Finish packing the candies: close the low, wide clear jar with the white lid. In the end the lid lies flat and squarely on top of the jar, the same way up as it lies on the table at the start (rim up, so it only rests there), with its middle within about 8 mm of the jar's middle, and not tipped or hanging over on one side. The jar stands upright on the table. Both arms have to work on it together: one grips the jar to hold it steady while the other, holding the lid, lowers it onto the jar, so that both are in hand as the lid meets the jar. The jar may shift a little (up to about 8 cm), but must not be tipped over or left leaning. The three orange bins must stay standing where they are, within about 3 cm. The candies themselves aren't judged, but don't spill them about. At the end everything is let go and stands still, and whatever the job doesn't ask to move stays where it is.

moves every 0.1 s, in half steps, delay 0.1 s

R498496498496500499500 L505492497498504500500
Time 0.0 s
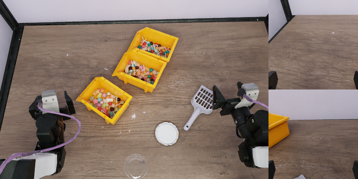C565 R581687340479513597598508520089 L429694332473525593596508526087

R495492495492502499500 L507486493498510502500
R486482487480504498495 L522466479495524503500
R477470482472504497495 L538448470493538505500
R466472472456508496491 L555446451484554509500
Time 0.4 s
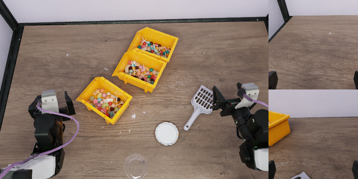C565 R579683338479516596598508520085 L430688330479524595598508519087

R464492463442512496494 L572458438478566512500
R462528451424514493491 L590488425467574513500
R464552439416518491495 L601502420463578514500
R468564429415520487492 L611512414461580513500
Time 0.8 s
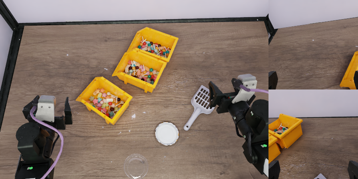C565 R569674334478534591598512519075 L439679320505527596599514491087

R467558421419520488494 L612514406463580512500
R470552419425522487491 L613522398465580512500
R471550420427522485494 L614524392468580511500
R470554419429522486492 L615530388472580509500
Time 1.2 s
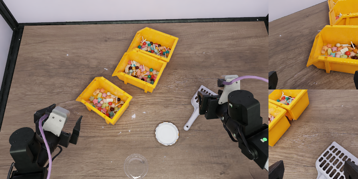C565 R559678325482564575598514512065 L453680308534542584589516457087

R472552418432522484494 L615530386474580510500
R471548420434522484491 L614532386478580508500
R471546422436522485494 L607534391478578508500
R474548426438522485492 L598536395480576509500
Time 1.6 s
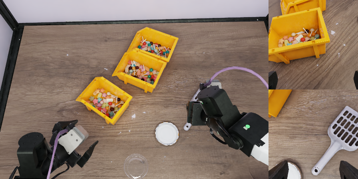C565 R550685315489585552599511503055 L469686292559553561566512426087

R474550426437520487495 L592540403483576507500
R476552429439516489492 L582544413484572507500
R475548433441514492494 L573550421485568505500
R480544440446512493491 L558552435485560503500
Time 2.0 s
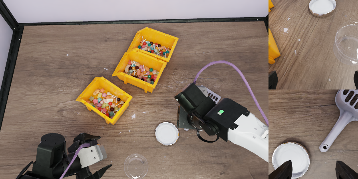C565 R544693308497596528600505494046 L481693279572561531535507407087

R483536446450510493494 L550550446487554502500
R490528454458508495491 L541534463494544499500
R493522458464506496494 L537522472499540496500
R498514465472504495492 L530510481503530492500
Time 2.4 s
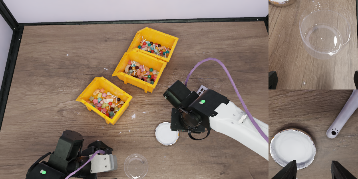C565 R541699304499600509599502489036 L486703272573568509515497401087

R503508472479504494495 L523502486504524490500
R506502479485504495500 L519496487504518490500
R507498483489504496500 L514494488502514490500
R509496485491502494500 L512492488501512492500
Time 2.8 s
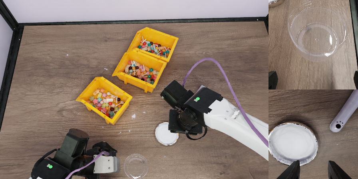C565 R540700302498600503599502489032 L488704272574567505509499400087

R509496485491502494500 L512492488499510492500
R509496485493502495500 L510494488499510492500
R511496486493502495500 L510494488499510492500
R510496488493502495500 L510494488499510492500
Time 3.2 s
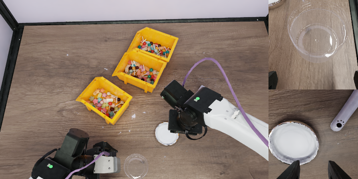C565 R540700302498600503599502489032 L488704272574567505508499400087

R510496488493502495500 L510494488497508493500
R511496486493502495500 L508494487497508493500
R511496486493502495500 L508494487497508493500
R511496486493502495500 L508494487497508493500
R511496486493502495500 L508494487497508493500
R510496488493502495500 L508494487497508493500
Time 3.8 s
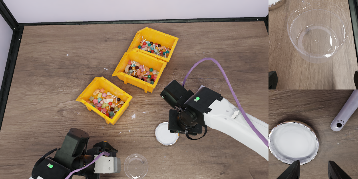C565 R540700302498600503599502488032 L488704272574567505507500400087

R510496490493502495500 L508494487497508493500
R505498493495502495500 L508494487497508493500
R505498495 L508494489497506493500
R503500494 L506496491499504496500
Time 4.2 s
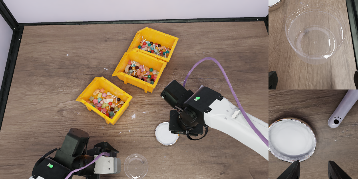C565 R541700301500600501599500488032 L489703271575566503505499400087

R505500495 L503498492
R503500496 L503498494
R503500496 L503500496
R503500496
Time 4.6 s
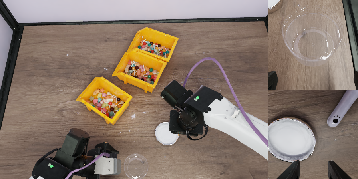C565 R541700301500600501599500488032 L489703271576565502504499400087

R503500496
R503500496
R503500496
hold
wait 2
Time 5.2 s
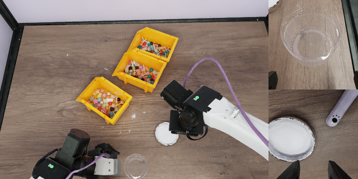C565 R541700300501600500599499487032 L489703270576565502504499400087

hold
hold
hold
R500508500 L502502500
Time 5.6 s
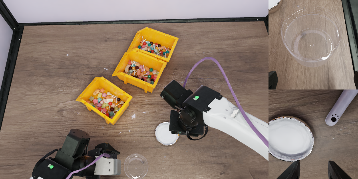C565 R541700300501600499599499487032 L489703271576565502504499400087

R500516500 L506506499500500498500
R500538498 L516516503499500494500
R499560496 L524524504500500490500
R501574496502500500494 L532524512500500486500
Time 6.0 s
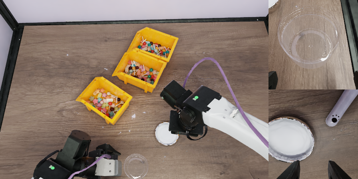C565 R542702300502600499599498487032 L491705270577563501503498400087

R498576498502500502494 L540516517505498483500
R493562505505498505493 L545508522505498481500
R491552506505498505500 L548502527510498477500
R491538506505498505495 L550496527510496475500
